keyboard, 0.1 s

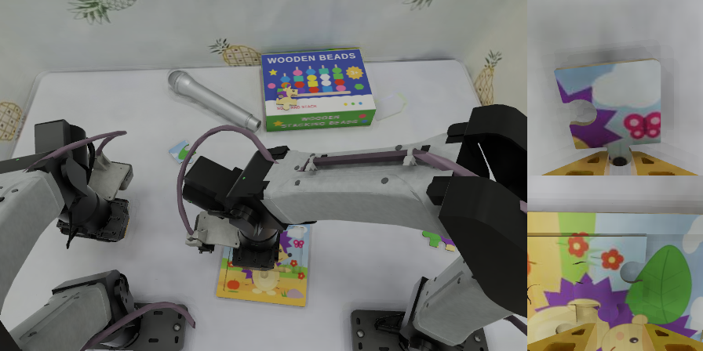R -24 600 203, -6 100 5, 9 -5 100, 23. L -278 596 245, -6 99 16, 99 8 -14, 10. Camera 635, -2 87 50, 100 2 0

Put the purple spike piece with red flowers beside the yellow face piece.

L> x6
